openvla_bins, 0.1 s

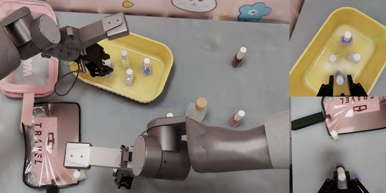R -59 162 862, -33 26 91, 10 -95 31, 16. L -95 -83 971, 46 15 88, 25 92 -29, 29. Camera 966, 0 -30 -95

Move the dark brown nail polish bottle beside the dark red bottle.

128 124 117 128 128 128 17 128 128 128 128 128 128 109
